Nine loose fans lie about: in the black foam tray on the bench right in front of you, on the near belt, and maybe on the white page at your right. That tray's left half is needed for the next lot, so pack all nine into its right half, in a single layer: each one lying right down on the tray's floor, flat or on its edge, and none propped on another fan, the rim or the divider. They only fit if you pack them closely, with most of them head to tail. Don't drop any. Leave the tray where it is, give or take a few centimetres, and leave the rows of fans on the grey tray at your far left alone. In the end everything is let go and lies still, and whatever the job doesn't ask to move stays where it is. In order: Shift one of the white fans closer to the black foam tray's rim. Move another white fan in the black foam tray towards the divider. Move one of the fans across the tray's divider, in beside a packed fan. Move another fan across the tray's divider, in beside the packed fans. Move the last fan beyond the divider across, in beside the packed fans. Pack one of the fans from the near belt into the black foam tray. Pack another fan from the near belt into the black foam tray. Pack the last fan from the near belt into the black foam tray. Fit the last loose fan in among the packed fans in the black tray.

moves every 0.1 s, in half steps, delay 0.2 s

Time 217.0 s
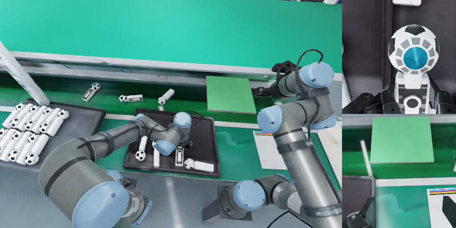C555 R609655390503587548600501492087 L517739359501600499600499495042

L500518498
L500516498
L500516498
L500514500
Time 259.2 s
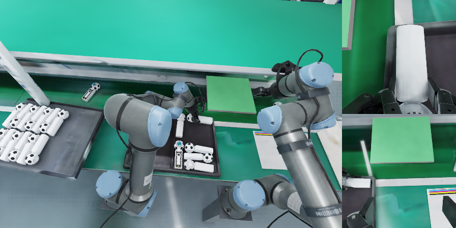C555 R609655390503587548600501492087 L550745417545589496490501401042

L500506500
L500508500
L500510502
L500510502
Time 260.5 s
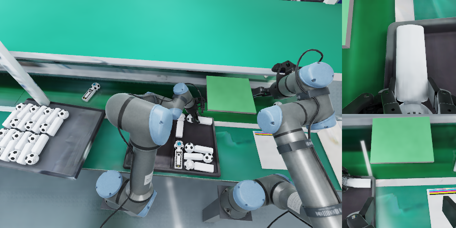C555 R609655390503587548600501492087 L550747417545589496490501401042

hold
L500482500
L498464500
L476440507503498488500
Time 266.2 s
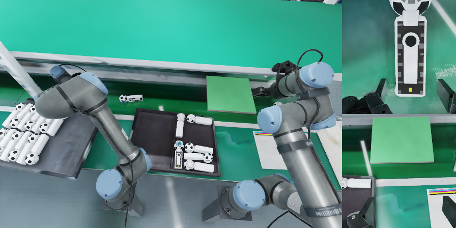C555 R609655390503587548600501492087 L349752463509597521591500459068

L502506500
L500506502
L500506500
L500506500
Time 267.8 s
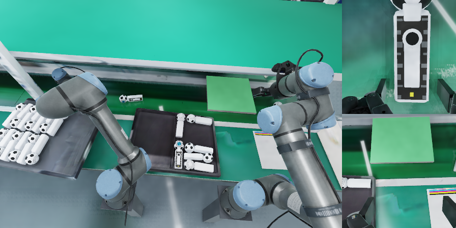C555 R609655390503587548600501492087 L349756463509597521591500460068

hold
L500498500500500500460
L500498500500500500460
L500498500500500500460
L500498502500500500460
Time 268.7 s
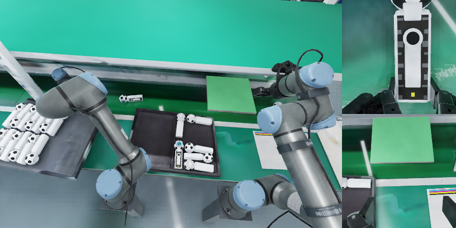C555 R609655390503587548600501492087 L349756463509597521591500460043

L504460506508500494490
L507456514516502491490
L517458523525502483490
L525462529529502481490
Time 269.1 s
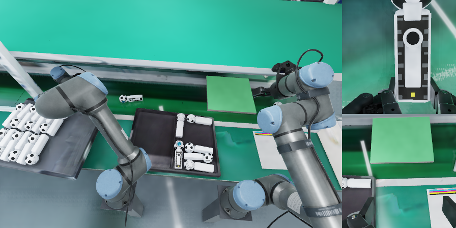C555 R609655390503587548600501492087 L350752464511597523591499459043

L530462537531500479490
L534462542531500481490
L523474529519500489490
L510488510508500494490
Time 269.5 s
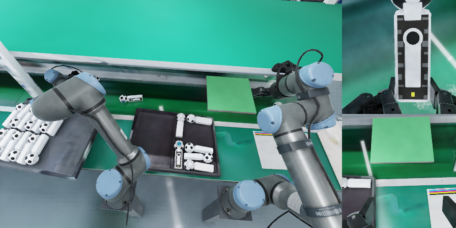C555 R609655390503587548600501492087 L355744470524588542591495458043

L500496500
hold
hold
hold
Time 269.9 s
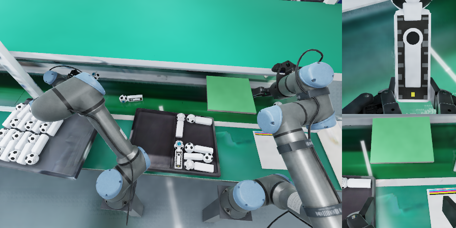C555 R609655390503587548600501492087 L357743472526586545591495458043

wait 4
L520498505500504500490
L573492515500512502490
L655484529502524502490
L737478530504536504490
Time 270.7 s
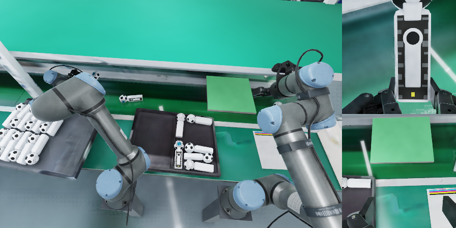C555 R609655390503587548600501492087 L359742472526586545590495457043

L804472517504548504490
L712482503504534502490
L735482482504538502490
L782480452506546502490
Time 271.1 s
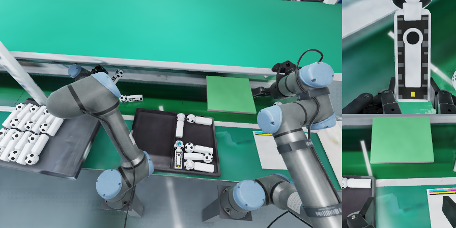C555 R609655390503587548600501492087 L407737477535585538576498435043

L756482453504542504490
L752482423504542504490
L773484384506548504490
L743486393504544502490
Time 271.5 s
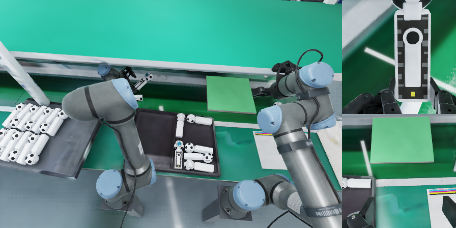C555 R609655390503587548600501492087 L445734470541585532560501420043

L716490371504542500490
L715494339504546500490
L693494354504542500490
L652496357506538500490
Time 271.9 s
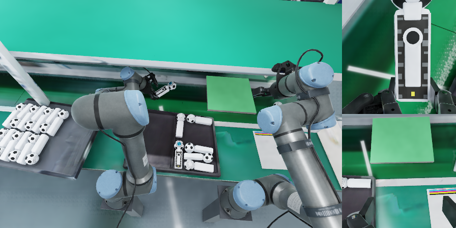C555 R609655390503587548600501492087 L495731444549585520531504405043

L637498346506536500490
L663500301506544500490
L609500345504534500490
L562502401502522500490
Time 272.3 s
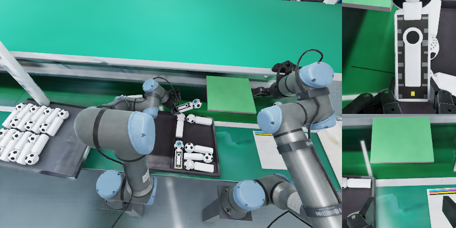C555 R609655390503587548600501492087 L520730419553584512510508401043

L524502457500510500490
L504502490
hold
hold
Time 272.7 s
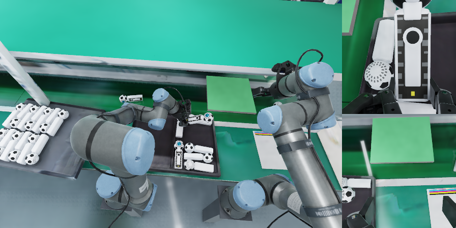C555 R609655390503587548600501492087 L531730402554584506497509400043

hold
L498510500497500516490
L498514502493500532490
L498518502490502544490
L498516502490502544490
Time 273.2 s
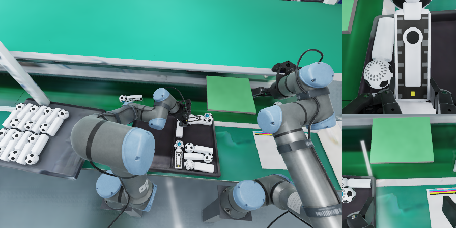C555 R609655390503587548600501492087 L531731402549587505497508400043

L498522500493502534490
L500524500495500524490
L498530500498500510490
L500530500
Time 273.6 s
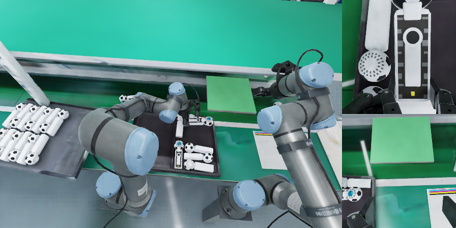C555 R609655390503587548600501492087 L531735403525597499495501400043

L500522498
L500522498
L500522498
L500522498
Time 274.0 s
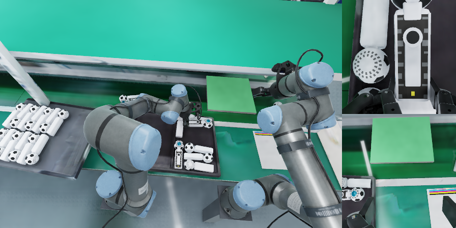C555 R609655390503587548600501492087 L531739403524597499495501400043

L500520498
L500520498
L500522496
L500514496
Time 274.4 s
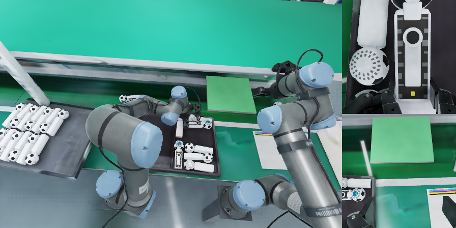C555 R609655390503587548600501492087 L531743403524597499495501400043

L500514496
L500514498
L500516498
L500510498
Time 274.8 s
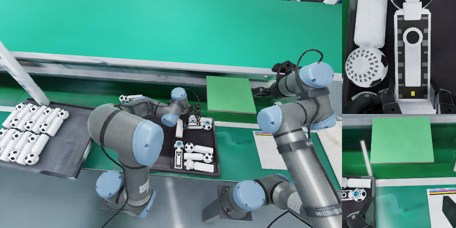C555 R609655390503587548600501492087 L531745403524597499495501400043

L498510498
L498510498
L500512498
L500512498
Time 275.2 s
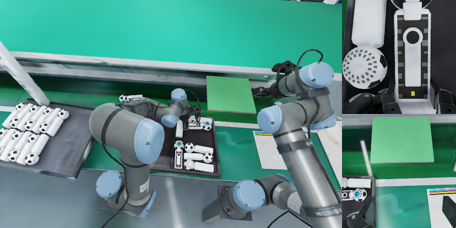C555 R609655390503587548600501492087 L531747403524597499494501400043

L500510498
L498510498
L498508498
L498508498
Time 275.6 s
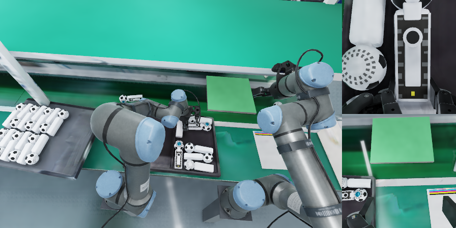C555 R609655390503587548600501492087 L531748403524597499495501400043

L498508500
L498508502
L498508502
L498506500
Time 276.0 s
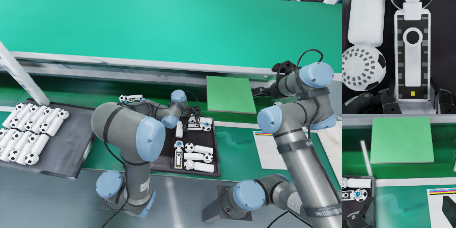C555 R609655390503587548600501492087 L531749403524597499494501400043

L498506500
L496506502
L496506502
L496506502
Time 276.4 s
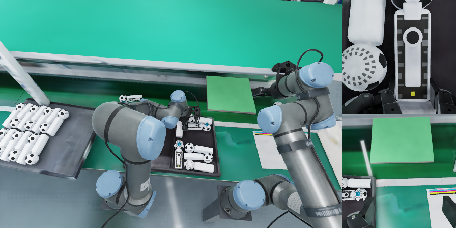C555 R609655390503587548600501492087 L530750404524597499494501400043

L498506500
L498506500
L498504500
hold
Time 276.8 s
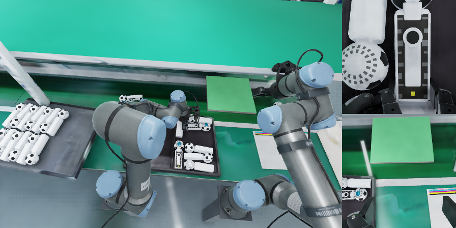C555 R609655390503587548600501492087 L530750404524597499494501400043

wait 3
L500500498500500500514
L500500498500500500506
L500500498500500500506
hold
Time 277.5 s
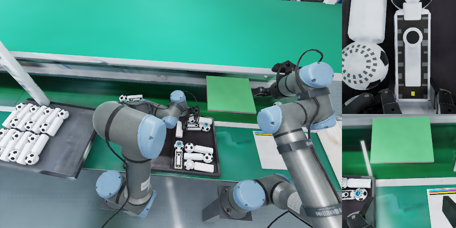C555 R609655390503587548600501492087 L530751404524597499494501400048

L500480500
L500464500
L498440504500498494500
L496432508503496486500
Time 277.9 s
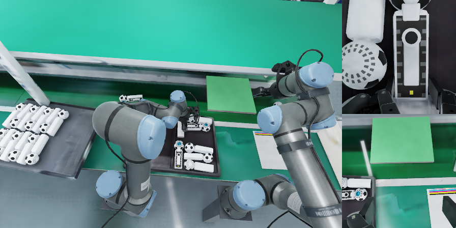C555 R609655390503587548600501492087 L530749404524597499495500400049

L479434517503494472500
L467446525504492464500
L450452534502490458500
L444450538504490456500
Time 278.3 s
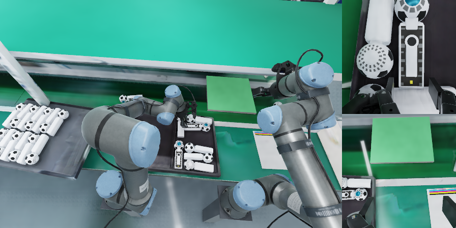C555 R609655390503587548600501492087 L528739405534594500497502400049

L461466524503494472500
L483484511503496488500
hold
hold
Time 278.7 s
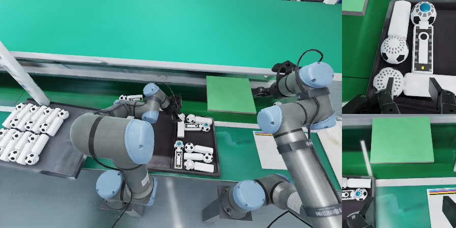C555 R609655390503587548600501492087 L519732410554584504503503400049

hold
hold
L483500523
L434502581500496504500
L359508654500490508500
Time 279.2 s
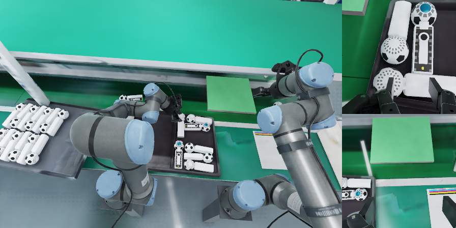C555 R609655390503587548600501492087 L519731411554584504503503400049

L279514704500486510500
L334512639500490506500
L300516631498490506500
L258522623496490506500
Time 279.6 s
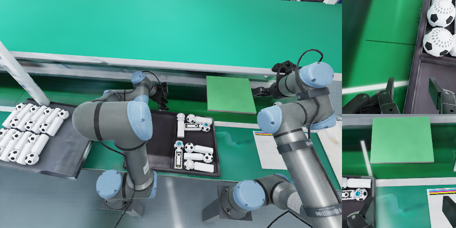C555 R609655390503587548600501492087 L493733437550586508509503400049

L283516611498490506500
L303518571496492504500
L318518550496492502500
L308516550498492502500
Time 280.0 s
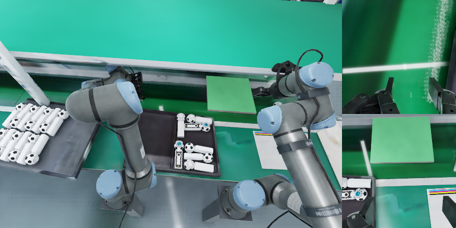C555 R609655390503587548600501492087 L456736457546588509515502401049

L413510516
L478504503
hold
hold
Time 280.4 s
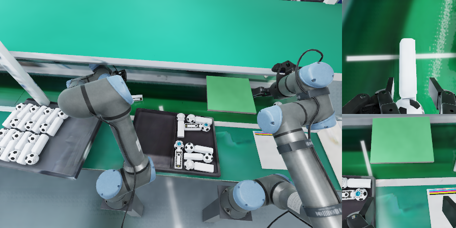C555 R609655390503587548600501492087 L431738463545589509518501402049

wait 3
L500512502498500502507
L498522502498500502507
L500520502500500502507
L500516500
L500518498500500502500
